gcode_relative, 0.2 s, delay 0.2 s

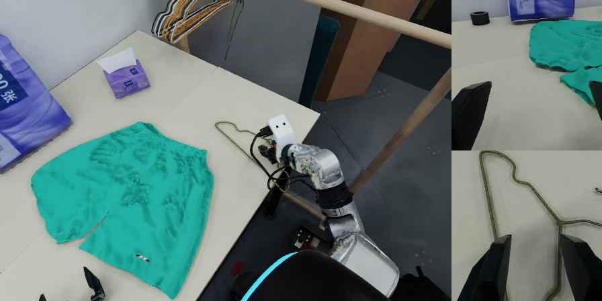R 307 -335 51, 72 -20 -66, -28 -96 -2, 40. L 358 219 57, 98 -14 -12, -14 -99 -2, 82. Camera 75 42 684, 39 -38 -84, -69 -72 0

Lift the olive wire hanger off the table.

T1 G91 G1 X-0.5 Y-1.5 Z-1.3 A0.3 B0.8 C-0.3 S32.7
